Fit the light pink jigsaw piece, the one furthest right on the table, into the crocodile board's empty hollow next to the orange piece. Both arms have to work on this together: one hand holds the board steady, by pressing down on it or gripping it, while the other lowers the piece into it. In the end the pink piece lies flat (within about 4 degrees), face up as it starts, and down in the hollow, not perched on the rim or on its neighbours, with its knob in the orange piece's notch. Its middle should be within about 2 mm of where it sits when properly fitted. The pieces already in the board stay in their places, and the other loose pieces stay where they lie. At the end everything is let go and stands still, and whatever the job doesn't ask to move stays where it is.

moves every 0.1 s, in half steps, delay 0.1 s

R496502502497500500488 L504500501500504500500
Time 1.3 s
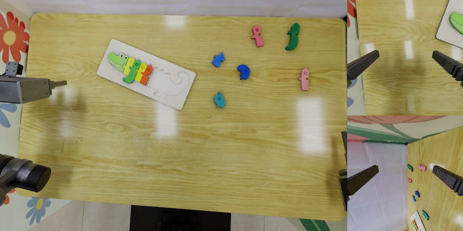C586 R605625249507536593496593464089e558608121 L408636280504595532600498492092e395622221

R487502505496500502488 L510506498497506500500
R479502511493498502494 L521506500496512502500
R472506515490498502500 L530506503496518502500
R468510523483500501500 L541504505496524502500
R465516530477500501500 L548504506496530502500
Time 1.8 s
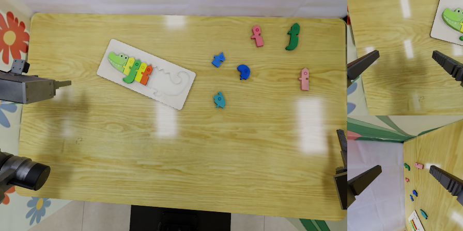C586 R601627252507545589495589455082e555612131 L413636281507595530598500479092e395620224

R469518537472498501500 L558506507497536503500
R474520541468498503500 L563506508496540504500
R484520545465500503500 L564504510493542505500
R489522544463500505500 L566504511494542503500
R498520547462500503500 L568504511494542503500
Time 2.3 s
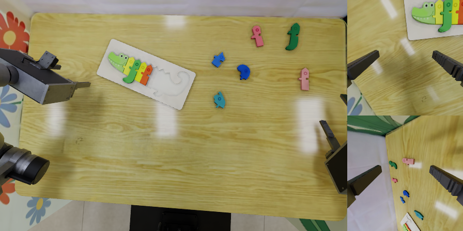C586 R595635261505571570493570429082e554622167 L429637284514596523582502443092e398616230

R504520547462500503500 L567504510494542503500
R503520544462500503500e549488636 L564502510496542504500
R502520542462498503500e549478621 L564504510496542504500
R498522544462498503500 L566504511494542503500
R493522543459500503500 L566502511494542503500
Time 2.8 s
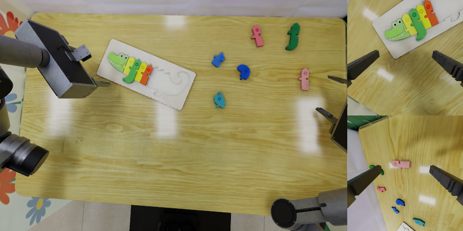C586 R596644274503594535491535407082e564619205 L448637288517598512549502413092e403608239

R488522540460500502500 L560502511497538503500
R483522539465498503500 L554502509497532503500
R485522535468498503500 L544504505494526503500
R489518533470500503500 L534502504496522502500
R491512524482500502500 L523502502499514501500
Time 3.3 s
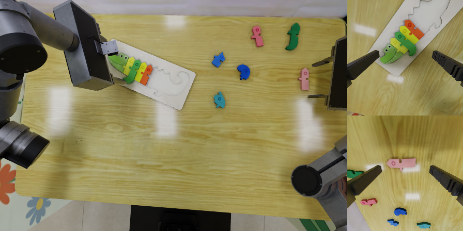C586 R593650282500600506491506401082e570610222 L459637290517598505525501403092e408601245

R495508517487498502500 L516504501499508501500
R498506509493498502500 L508504500
R497500506 L504504498
R496500502 L503506497
R496498502 L501506496
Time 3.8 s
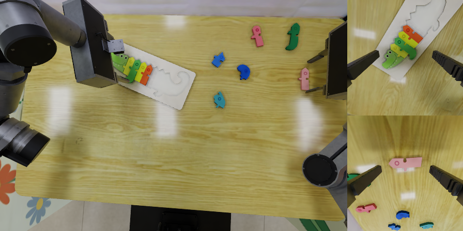C586 R593652284500600500491500400082e572606227 L461636291517598505521501402092e410599246

R496496502 L501504496
R494496500
R496498499
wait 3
R501508501499502499500
R501518501
